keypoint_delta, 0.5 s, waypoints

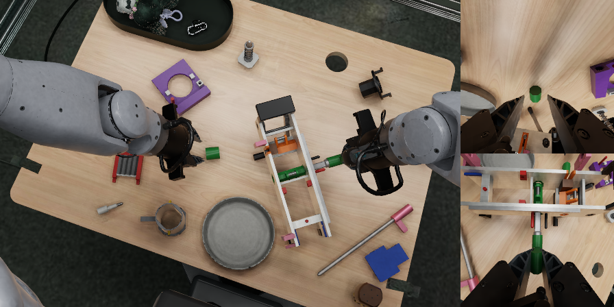R 216 854 247, -33 94 12, -28 -22 94, 10. L -56 895 276, 50 87 6, -13 0 99, 39. Camera 937, 0 96 29, 100 0 0

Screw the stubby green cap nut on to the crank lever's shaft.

R500500500497498509502502490 L518529501499500504499500495
